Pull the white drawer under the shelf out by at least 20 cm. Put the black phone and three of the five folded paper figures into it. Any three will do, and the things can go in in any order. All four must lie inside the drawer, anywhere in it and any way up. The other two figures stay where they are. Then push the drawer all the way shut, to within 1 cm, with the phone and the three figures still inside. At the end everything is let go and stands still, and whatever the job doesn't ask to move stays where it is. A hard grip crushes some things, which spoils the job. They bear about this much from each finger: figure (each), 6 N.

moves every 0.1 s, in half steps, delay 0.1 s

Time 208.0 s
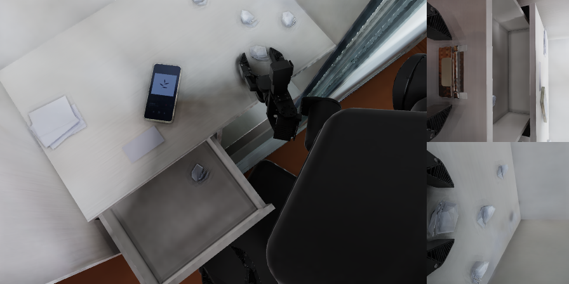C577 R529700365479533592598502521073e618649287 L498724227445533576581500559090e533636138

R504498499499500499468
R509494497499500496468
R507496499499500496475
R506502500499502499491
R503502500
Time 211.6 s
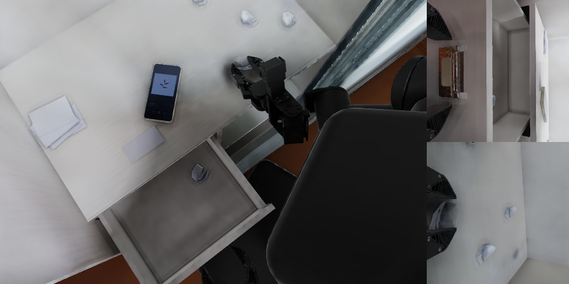C577 R515692350458547577588499548042e624643295 L498724227445533576581500559090e533636138

R432494396483464488500e483512511
R441492390483468488500e475522500
R445490386483470488500
R450488385486472488500
R452488385487476490500
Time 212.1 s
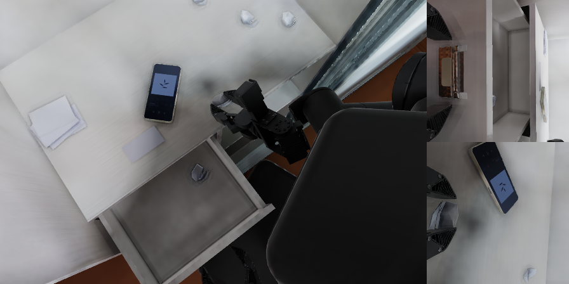C577 R501692323445564554569498572042e618647298 L498724227445533576581500559090e533636138

R452494382486476488500
R450498382486478488500
R445508389489480491500
R442522389490480490500
R441544401494484491500e429528452
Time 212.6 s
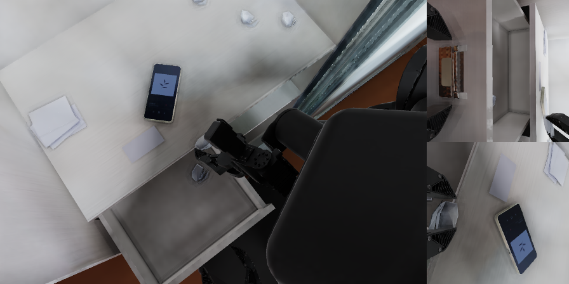C577 R490693294444575536554499584042e603656291 L498724227445533576581500559090e533636138

R434558411496488496500e434522461
R439580425496492496500
R440588441
R451594455
R460596458e455508511
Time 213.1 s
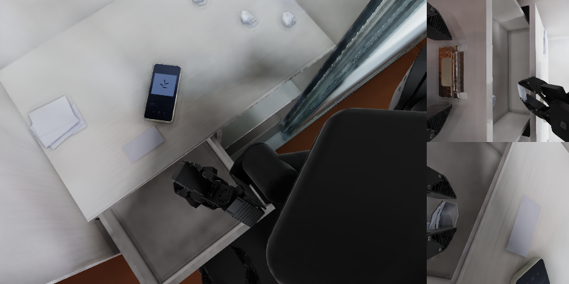C577 R475711277445577531549500587042e588661283 L498724227445533576581500559090e533636138

R476584473e466504522
R487570487
R496546496
R500530494
R497512494e491500517
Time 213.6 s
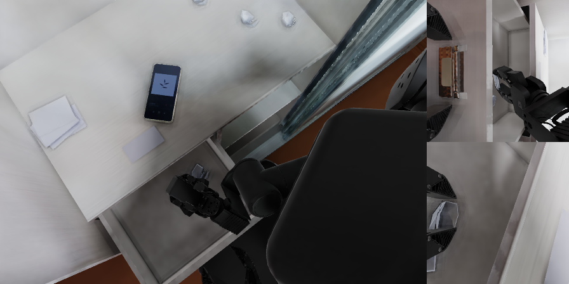C577 R471729273445578531548500588042e582662285 L498724227445533576581500559090e533636138

R497504494e493500518
hold
hold
hold
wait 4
R500500500500498500520
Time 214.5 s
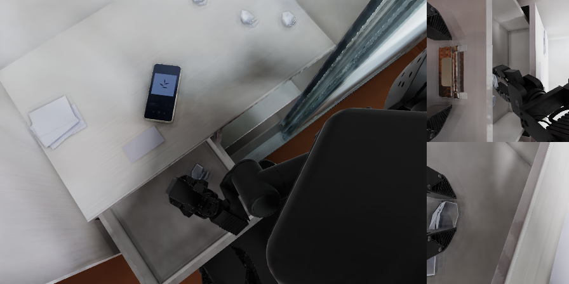C577 R471729272445578530548500588042e580662287 L498724227445533576581500559090e533636138

R500500500500498500520
R500480500500498500516
R499460499499500501506e497498525
R504422507e501498530
R508390514503502503500
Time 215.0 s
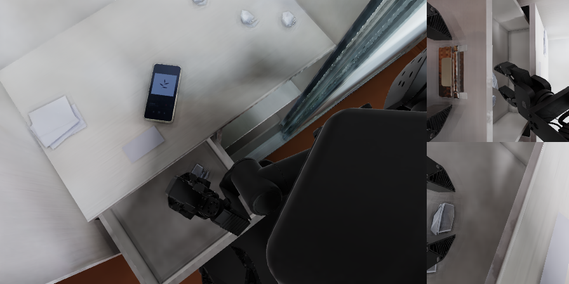C577 R472724272445578530548500588062e581662289 L498724227445533576581500559090e533636138

R532388533501508504500
R560408550501514504500
R585442571503520503500
R596462574501522504500
R602480585504522504500e616462502
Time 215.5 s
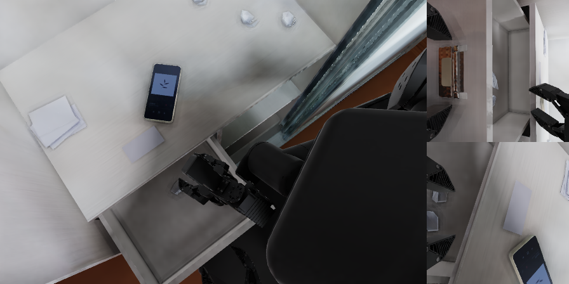C577 R484702284446576537557500582062e593659295 L498724227445533576581500559090e533636138

R599486591504524504500e616454493
R595492598504526504500
R582490607508526506500
R567490616511526509506e568454504
R556490621513526510506e555462494
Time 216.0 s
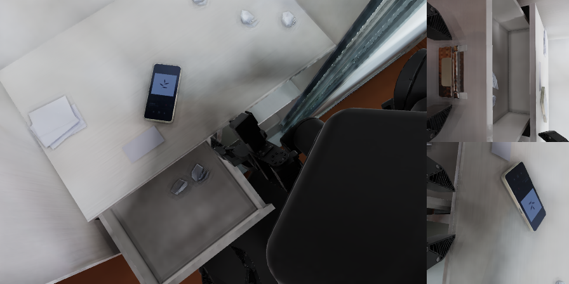C577 R505697309451570553574501567062e616649298 L498724227445533576581500559090e533636138

R546492625514528509510
R535490631517528509508
R528488632518526507505
R526486633518524507500
R525482632518524507500e493506498
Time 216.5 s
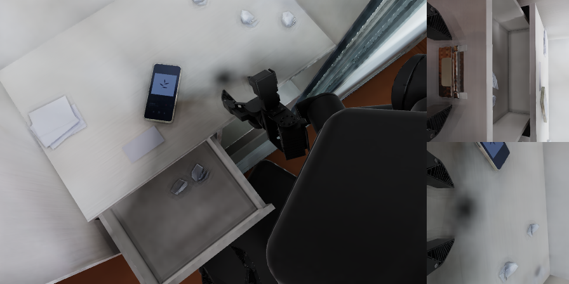C577 R514695340460558572588501548073e622644299 L498724227445533576581500559090e533636138

R526480633518524507500e486512497
R528478632518524507500
R528476632520524506500
R525480626518522505500
R524484619517518506500
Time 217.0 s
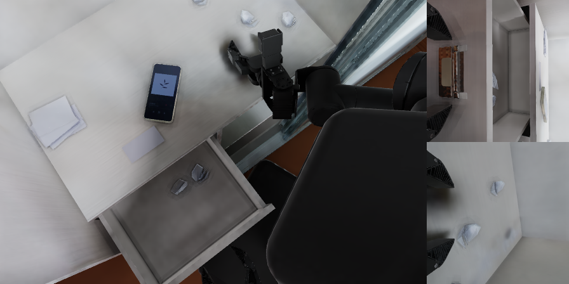C577 R521690373474543586596500529073e619646300 L498724227445533576581500559090e533636138

R521498597514514503500
R517512575511512503500
R508520540506508503500
R504520516
R499512501
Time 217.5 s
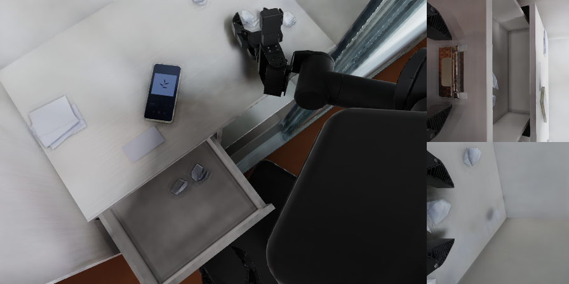C577 R525692391482534592598500519073e613649303 L498724227445533576581500559090e533636138

R499504499
hold
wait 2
R497504503
R494510506
R493514507
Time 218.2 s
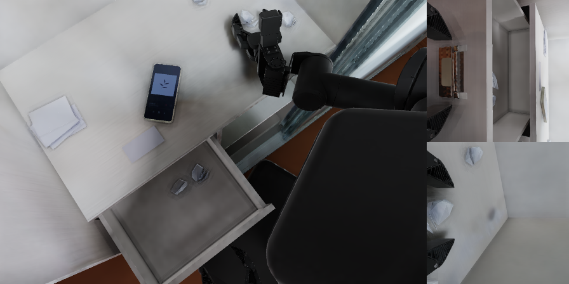C577 R524693391482534592598500519073e612650302 L498724227445533576581500559090e533636138

R496510504
R496508504
R494510506
R491512506
R494508503
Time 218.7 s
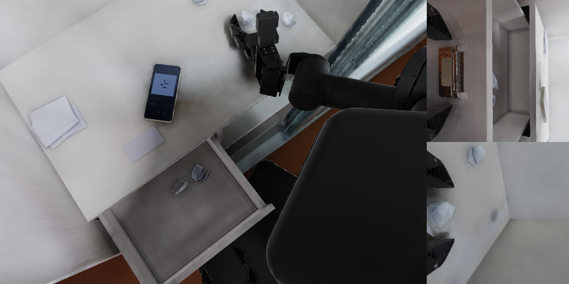C577 R523696393482534592598500519073e610651302 L498724227445533576581500559090e533636138

R499510501
R500514500
R500514500
R499512499
R499510501
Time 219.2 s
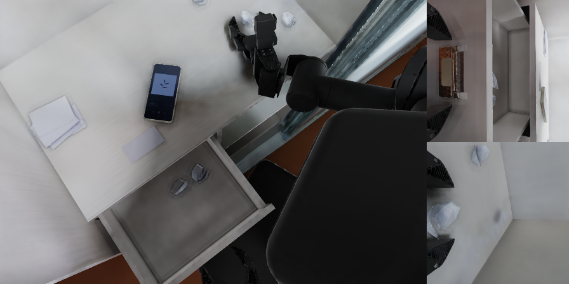C577 R523699393482534592598500519073e608652302 L498724227445533576581500559090e533636138

R500510500
R500508500
R499512499
R500500500
R500500500500500500500
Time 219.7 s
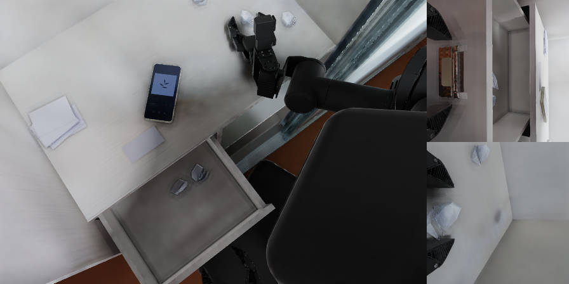C577 R522700393482533593598501519073e607653302 L498724227445533576581500559090e533636138

hold
hold
hold
hold
R500498497499500499463
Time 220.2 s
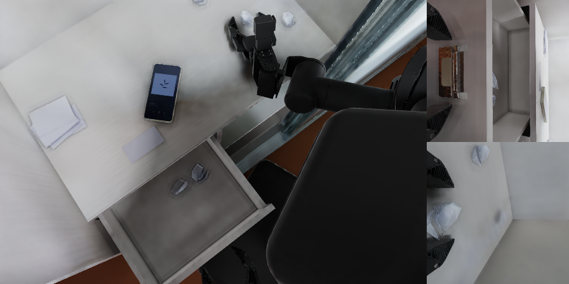C577 R522700394482533593598501519073e608653302 L498724227445533576581500559090e533636138

R500494497497498497463
R501496499499498499471
R506500503501500499489
R504502501
hold
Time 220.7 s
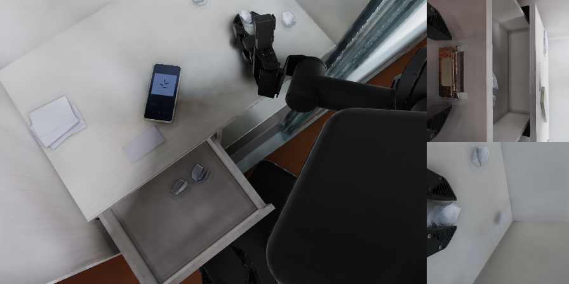C577 R522699393481534592598500520038e608652302 L498724227445533576581500559090e533636138

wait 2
R500500500500500500505
R500500500500500500505
R500500500500500500496
R500500500500500500494
R500500500500500500495
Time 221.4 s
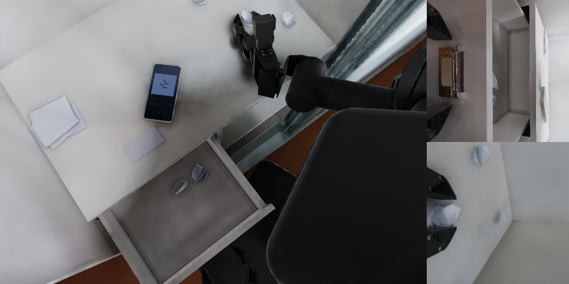C577 R522699393481534592598500520039e608652302 L498724227445533576581500559090e533636138

hold
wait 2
R500490500
R500478500
R501456501
R500440503
